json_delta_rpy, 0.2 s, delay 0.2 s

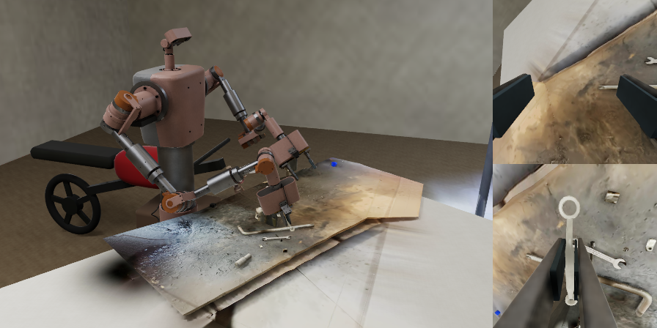R 577 -231 99, 22 25 -94, -72 -61 -33, 8. L 594 -33 225, 68 -27 -68, -68 -57 -45, 78. Camera 941 -1679 865, -32 88 -34, 94 34 0

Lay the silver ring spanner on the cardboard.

{"right": {"position": {"x": 16.0, "y": 16.8, "z": 6.6}, "rotation": {"roll": 0.3, "pitch": -0.8, "yaw": 0.0}, "grip": 0.00}}
